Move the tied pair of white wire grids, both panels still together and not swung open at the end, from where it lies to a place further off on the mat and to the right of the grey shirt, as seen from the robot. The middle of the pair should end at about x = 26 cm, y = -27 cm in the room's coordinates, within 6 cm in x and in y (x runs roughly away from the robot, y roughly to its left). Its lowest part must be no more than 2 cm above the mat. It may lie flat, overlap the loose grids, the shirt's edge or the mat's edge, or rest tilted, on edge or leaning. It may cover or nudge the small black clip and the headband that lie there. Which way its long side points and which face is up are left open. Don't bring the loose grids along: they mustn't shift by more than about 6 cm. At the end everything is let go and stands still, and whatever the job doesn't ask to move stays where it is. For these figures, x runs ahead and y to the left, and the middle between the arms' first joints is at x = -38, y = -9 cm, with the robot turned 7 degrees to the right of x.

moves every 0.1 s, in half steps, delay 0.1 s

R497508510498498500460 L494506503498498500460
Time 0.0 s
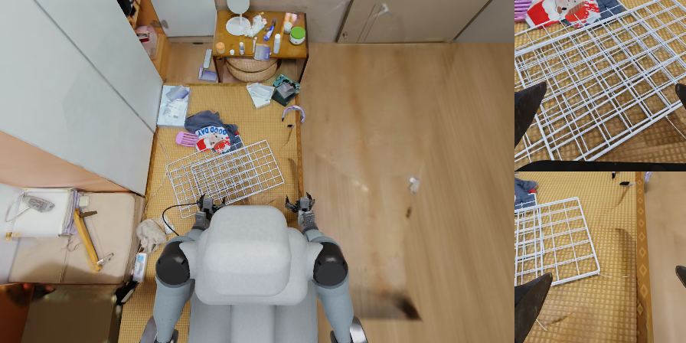C573 R547817317488558580599501515102e573742175 L444820316513560579599499485101e419742174

R492514521498498500460 L487512509498494500460
R483528546496494500460 L468528520496488500460
R475544566492492497460e524568575 L455544527492482499460e488534535
R470554587492490497469e525582599 L441554538490478501467e485544545
R463562594490488497482 L443560540490478501480
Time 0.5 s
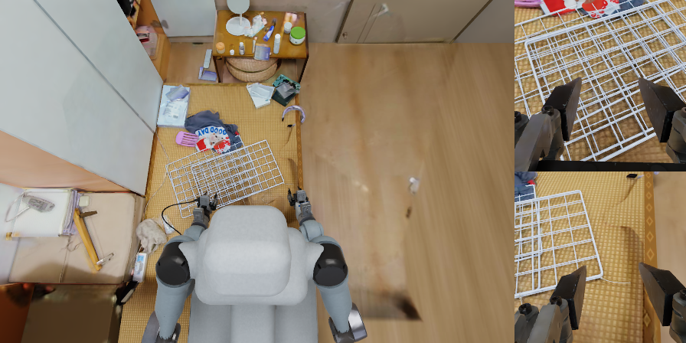C573 R543826329484563576598500520034e575753188 L435828321504564576600498497035e420749179

R463566598488490497495 L439562541490476501493
R463566600488490497500 L435562541490476501500e502550557
R463566600490488497500e507554632 L433560543490476499500e489546563
R467568599491488495500e511542634 L437564541488476501500
R471570595489490495500 L437562539488476501500
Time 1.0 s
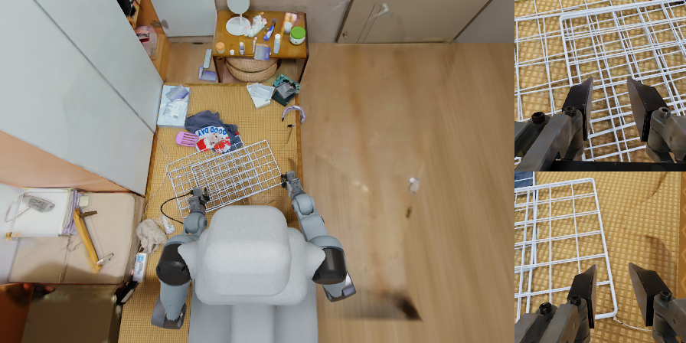C573 R533843354479570568596500529029e575769218 L419844331487572569598499519029e421761193

R468568591488490497500 L439560539490476499500e494538570
R471558577490490497500 L444550534492480499500e477526562
R481550562491492495500e499504599 L459542528494486501500
R488534539492496497500e506498569 L476530517494490501500
R495520526 L485520510496494500500e477504526
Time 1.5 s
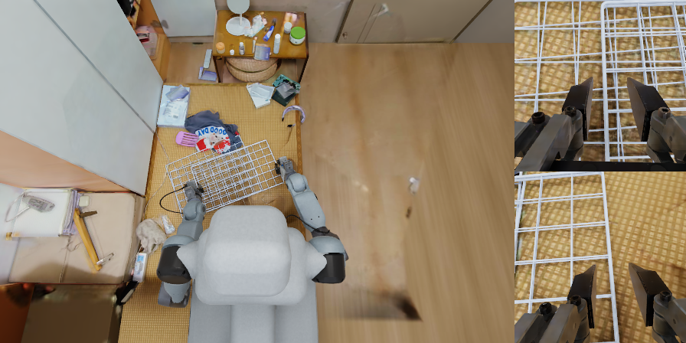C573 R526855373476576561593501536029e573774242 L407856338477576560594500535029e420768206

R499512510 L491506507e472498513
R498504502 L496502502
L506502501
hold
hold
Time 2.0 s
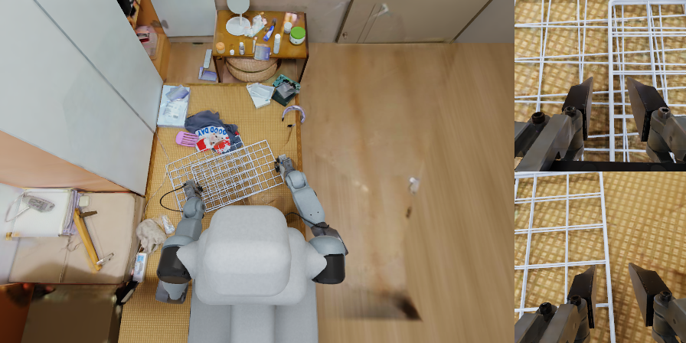C573 R527857374477577560593500536029e573773246 L406857339477577560593501536029e418768209

R498504502 L502502504
R496506502 L501506506
R496514502 L500512514500502500500
R494518501500504500500 L502518518e469500525
R496530500e504498515 L498526516500504500500e467498526
R498536500e510494519 L497532510
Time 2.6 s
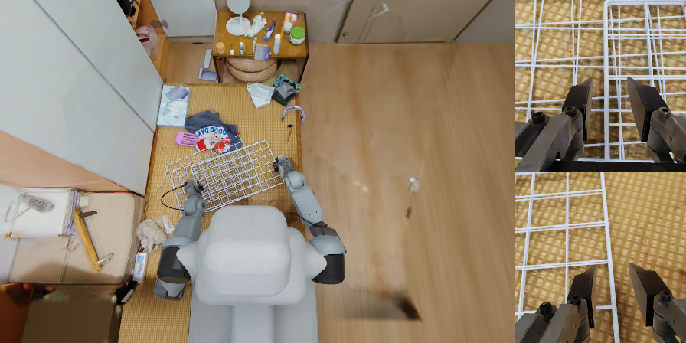C573 R524860374477576561594502534029e572774248 L406860342478576561594500534029e416769212

R508542499 L502538502
R504542498 L502538500
R500534498 L502532498
R500526500 L500524498
R502516502e510494515 L500514500
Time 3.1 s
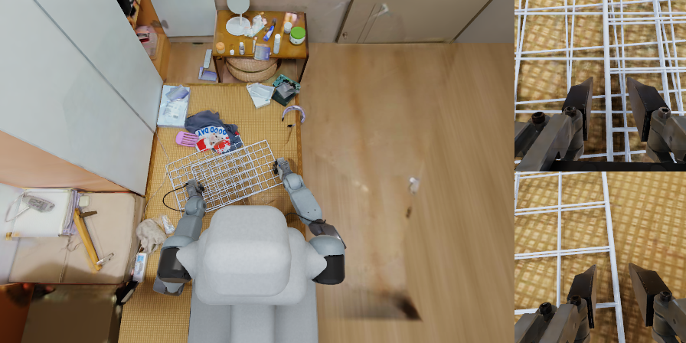C573 R525869374478576561594501534029e572773251 L406868343478577560594500534029e414770216

R500510500e515494514 L502510500e489498507
R504504500 L502506500e487498505
L500504498
hold
hold
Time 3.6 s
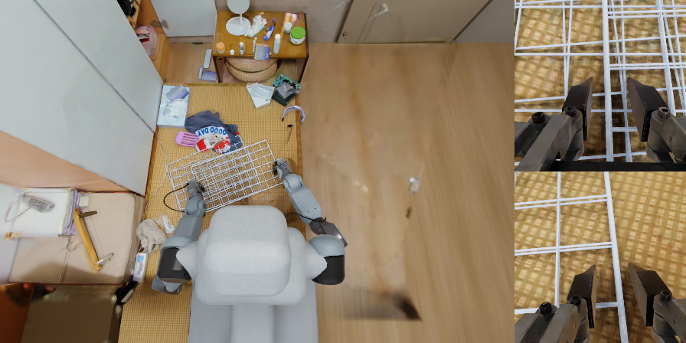C573 R525870374478576560594501534029e573773253 L406869343478577560594500534029e413770217

R502500502500500498472 L500500500500500500471
R502500500500500500472 L500500500500500500471
R500500500500500500483 L496500500500500502481
R494500497 L500500500500500500495
R494500497 L500500500500500500495
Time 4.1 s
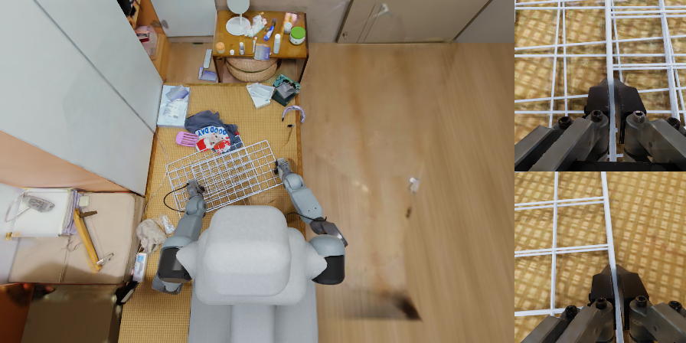C573 R526870374478577561594500534005e574773253 L406869343478577560594500534005e413769217

R494500499 L500500500500500500495
R494480499 L500478500
R494460497 L500458500
R496438504 L501440506
R497428510 L505432511
R495452509 L503454510
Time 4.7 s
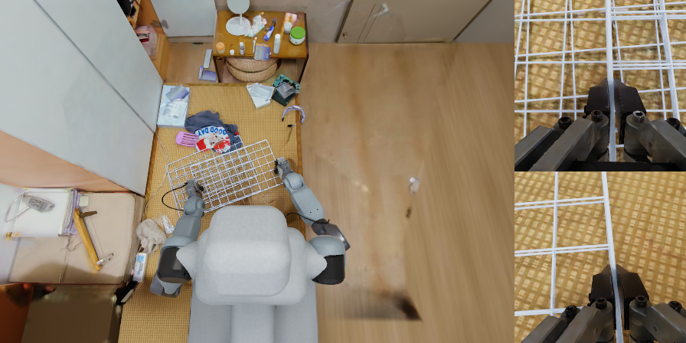C573 R526862373479578559594500534005e576772250 L406861342478578559594501534005e412768214

R495478508e512494503 L503478508
R498494502e509496505 L504494502
R497492506 L506496503
R497490510 L506494505
R497490510 L506494505
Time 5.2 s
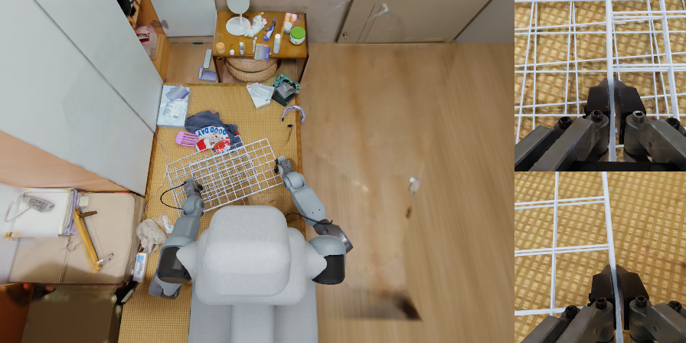C573 R526860373478577560594500534005e578771250 L405858342478577560594501534005e412768213

R497492508 L504496504
R497494506 L504498504
R497494506 L504498502
R497494506 L504498502
R498494504 L504498502
R498494504 L504498502
R498496504 L504498502
R498498504 L504498502
R498496504 L504498502
R498498502 L504498502
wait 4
R508496505 L509498511
R517494510500504500496 L518498520500504500495
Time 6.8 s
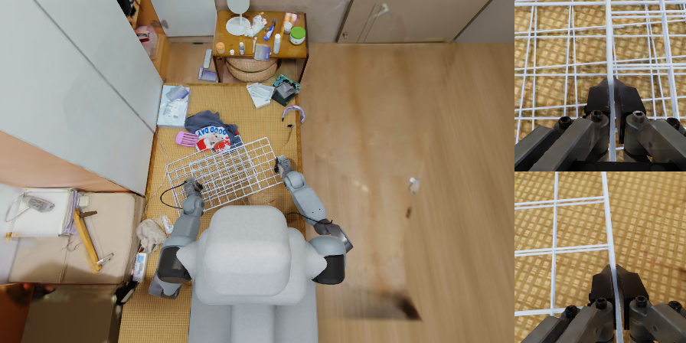C573 R526859374478577560594500534005e579771251 L406858343478577560594501534005e412768215

R540492523500508500496 L539494547500508500495
R557490529500510502496 L553492566500510500495
R576486541500512502496e530484523 L571488588500512498495
R584486544500512500496e531482528 L578490597500512500495e503518595
R585488546500512498496 L579494603500512500495e503514603
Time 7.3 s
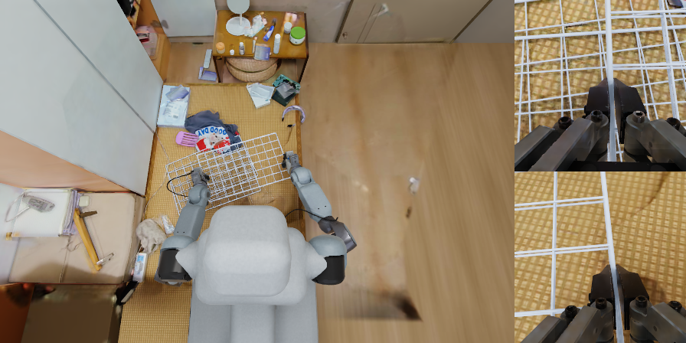C573 R542856382484576562597500525006e582769254 L419855361483577562597500526005e415772229

R584494544500512500496 L579496603500514500495
R582500541498512502496 L579500603500514500495
R584504542498514502496 L581504602500514500495
R584508544500514502496 L583510602500514500495e523490615
R582512541500514500496 L583514602498514500495e525480622
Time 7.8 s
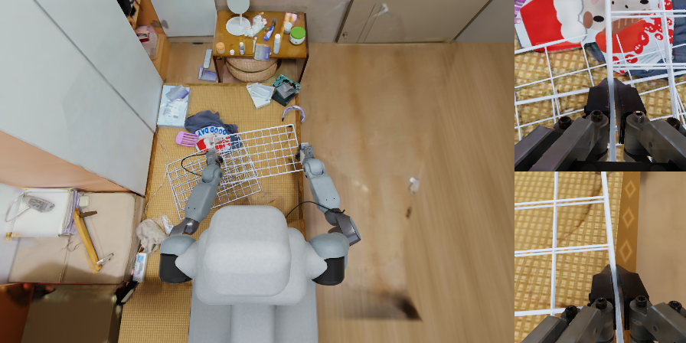C573 R564855394491576564599500514005e585766262 L439854388491576564599500514005e421773255

R576518539498514500496e505482545 L578518593498514502495
R568522538498512502496e503482549 L571522586500512502495
R555530528498508502496 L559532567498508502495
R542538519498508502496 L547536552498506502495
R523546511 L527540531e527470561
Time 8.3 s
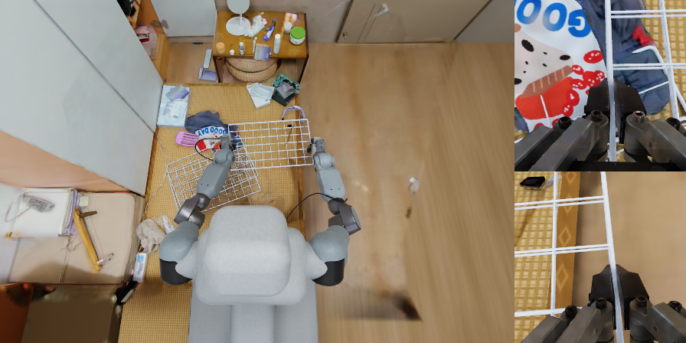C573 R580861403498576565600500504006e584762273 L456859409497576565600500504005e430767279

R511548505498502504496 L516542516498502504495e520474551
R504544500 L506536505497504506495
R502538498 L504532498
R498528498 L500524498
R498520498 L502518496
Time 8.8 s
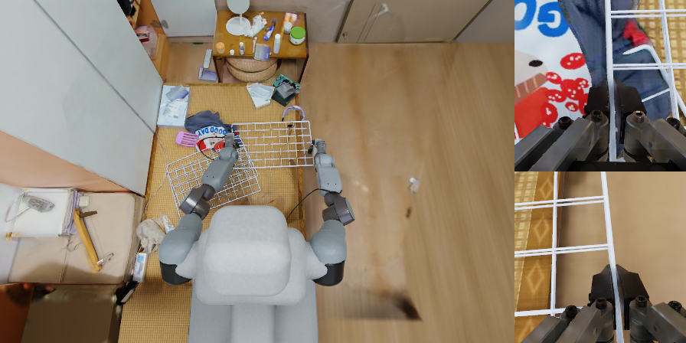C573 R582870404497577564600502503005e579761280 L458867411497577564600502503005e435763288

R500510500 L502510498
L504504500
hold
hold
hold
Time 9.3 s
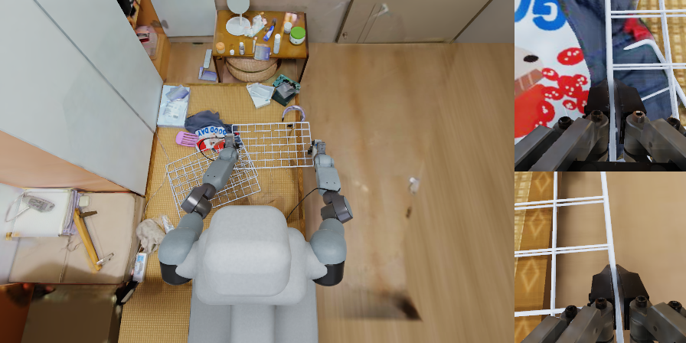C573 R582872404497577564600502503005e578761281 L458868411497577564600502503005e436763289

R498498500500500502540 L502500498502500502540
R498496500500500502540 L502498498502500502540
R502480496500500500538 L496482496500500500538
R509470491498502500518 L485470494498498502519
R510446479498502500507 L485442486500498502507
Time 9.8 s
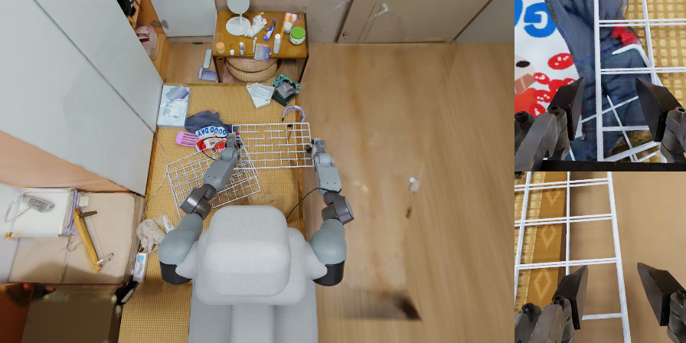C573 R581867405496576565600503503050e581761278 L459864411497577564600502502048e433764286

R504426468 L495420475
R502432464 L495430469e436510461
R498448464 L499444472e445502474
R501478474 L496474481
R506498485 L497496490
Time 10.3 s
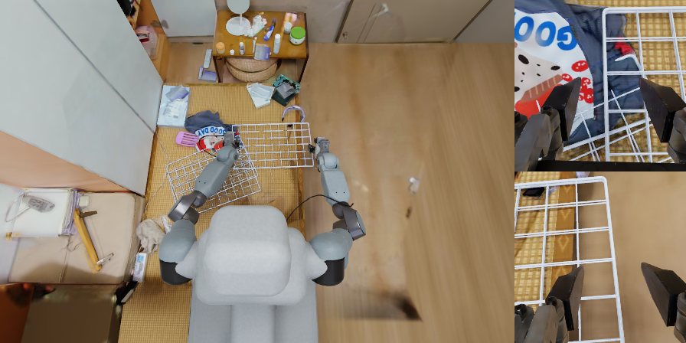C573 R581852399496576565600503503051e589762266 L460848406498576565600502502049e423766280

R507508489 L489506493
R510512487 L485508494
R509512489 L485508494
R509512489 L485508494
R509512489 L485508494
R509510489 L485508494
R509510489 L485508494
R507508491 L490504497
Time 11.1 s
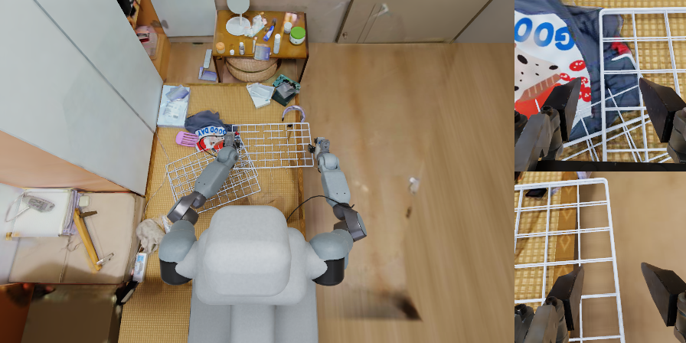C573 R581852399496576565600503503051e590762265 L460849405497576564600502502049e422766279

R507508491 L494502499
R507508491 L496502500
R505504494 L496502500
R502502496 L496502500
L496502500
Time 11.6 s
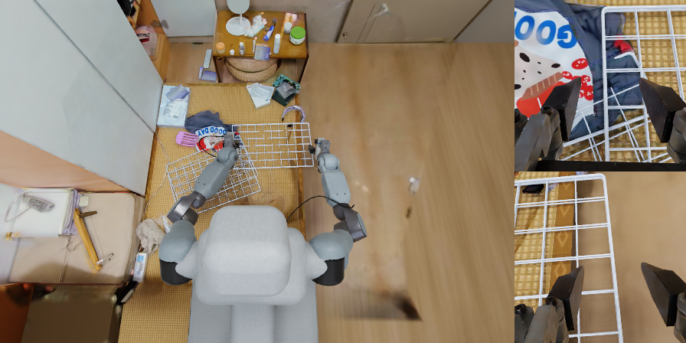C573 R582853398496577564600503503051e590762265 L459849405497577564600502502049e422766279

hold
hold
hold
hold
hold
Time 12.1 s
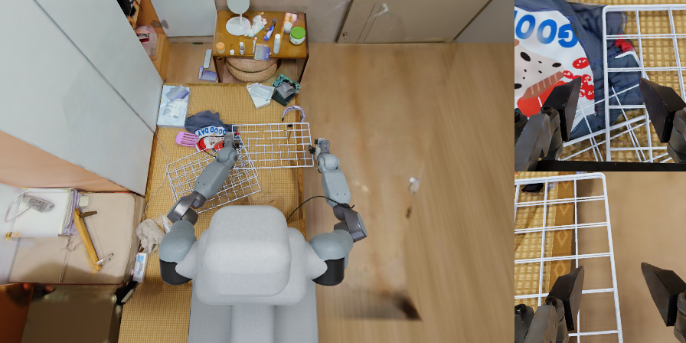C573 R582853397496577564600503503051e590762264 L459849405497577564600503502049e422766279

hold
hold
hold
hold
hold
